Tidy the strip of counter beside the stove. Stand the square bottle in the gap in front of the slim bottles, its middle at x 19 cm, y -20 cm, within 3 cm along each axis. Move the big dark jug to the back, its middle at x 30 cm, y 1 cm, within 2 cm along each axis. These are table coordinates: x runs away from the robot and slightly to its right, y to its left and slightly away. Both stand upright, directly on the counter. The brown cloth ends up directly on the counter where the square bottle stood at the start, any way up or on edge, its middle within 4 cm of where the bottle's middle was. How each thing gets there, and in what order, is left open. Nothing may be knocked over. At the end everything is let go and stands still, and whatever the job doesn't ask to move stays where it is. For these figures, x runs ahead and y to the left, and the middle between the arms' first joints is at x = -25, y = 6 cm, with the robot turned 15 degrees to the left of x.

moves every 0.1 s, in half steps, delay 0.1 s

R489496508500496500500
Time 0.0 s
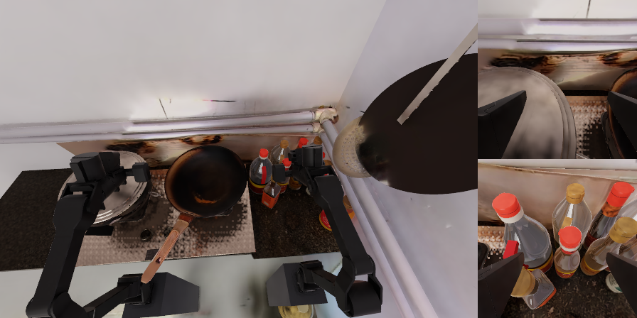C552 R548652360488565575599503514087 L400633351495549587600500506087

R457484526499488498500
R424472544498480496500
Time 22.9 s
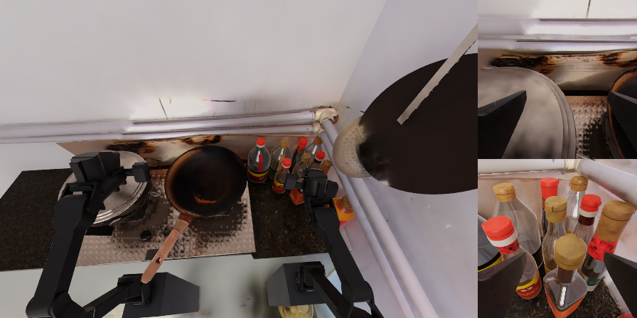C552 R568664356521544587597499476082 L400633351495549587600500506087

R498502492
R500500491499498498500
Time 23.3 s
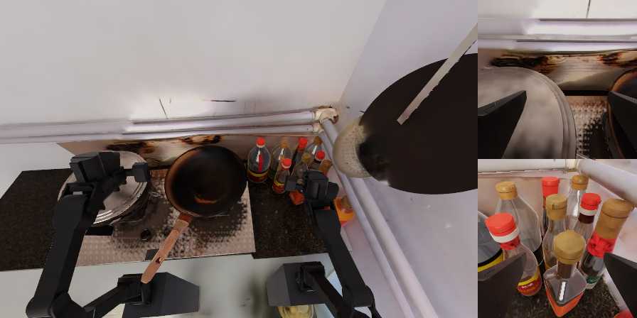C552 R567664354521544588597499478082 L400633351495549587600500506087

hold
hold
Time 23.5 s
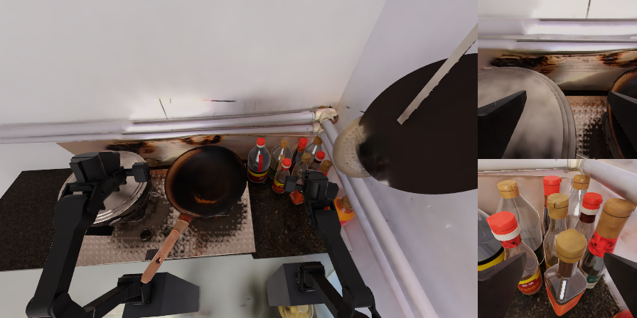C552 R567664354520544588598499478082 L400633351495549587600500506087

hold
R496522488493496499500
R489574458476490502500
R479638418454482502500
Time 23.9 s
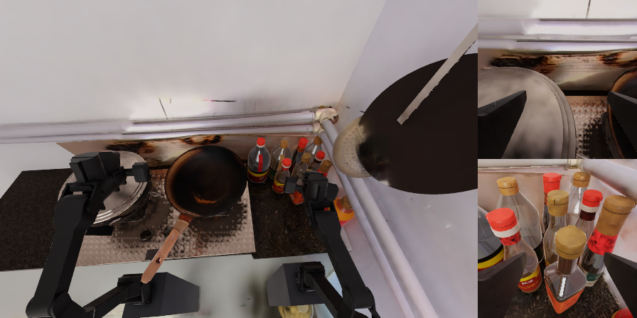C552 R567667352519547586598498480082 L400633351495549587600500506087

R469678383439474505500
R468682365436474507500
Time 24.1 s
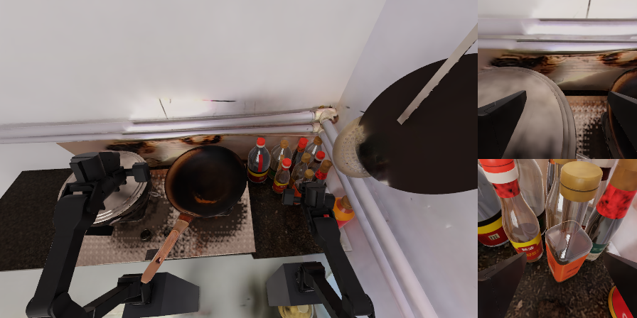C552 R564682343512562578599497487082 L400633351495549587600500506087

R472652372446480509500
R480596413464486506500
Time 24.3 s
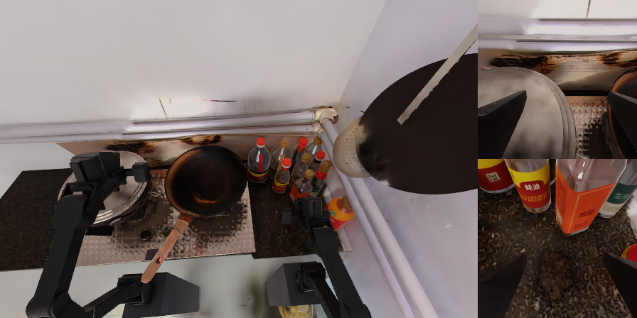C552 R561699329503578563600498496082 L400633351495549587600500506087

R492538464486494503500
R498506492
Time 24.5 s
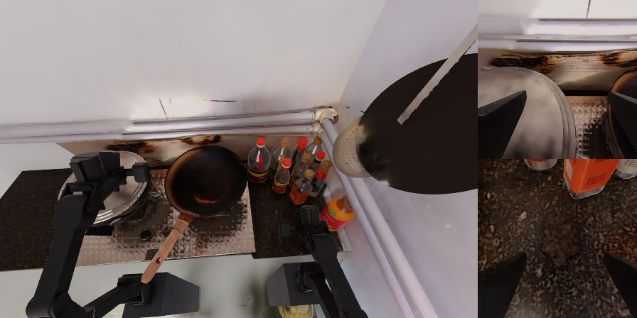C552 R559707321500584555600500500082 L400633351495549587600500506087

hold
hold
